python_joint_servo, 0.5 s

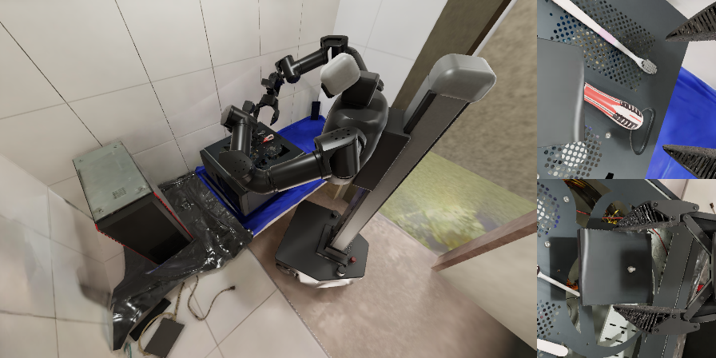R joints 58 -125 -48 -100 -66 10 49, 469 -136 314, 1 67 -74, 100 -1 0, 92. L joints -72 34 -67 -103 37 57 -49, 468 -37 277, 0 -63 -78, -100 0 0, 88. Camera 15 706 944, 29 -58 -76, -89 -45 1
right.servo_j([1.008, -2.181, -0.838, -1.752, -1.160, 0.171, 0.860])
right.gripper.move(0.092)
left.servo_j([-1.264, 0.598, -1.168, -1.805, 0.639, 1.003, -0.862])
left.gripper.move(0.088)

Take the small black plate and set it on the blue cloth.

right.servo_j([1.095, -2.293, -0.867, -1.769, -1.210, 0.188, 0.707])
left.gripper.move(0.069)
